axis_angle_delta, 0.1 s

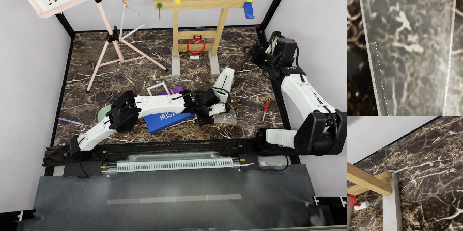R 379 -378 198, 84 15 -52, -15 -86 -49, 95. L 148 -192 15, 2 -51 -86, -100 -2 -1, 46. Camera -189 -3 878, 38 -1 -92, -4 -100 -1

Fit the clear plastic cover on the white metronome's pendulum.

right position: 0.0 0.0 0.0
left position: 0.0 0.1 0.0; rotation: -0.28 -0.71 0.65 0.2; gripper: 0.0
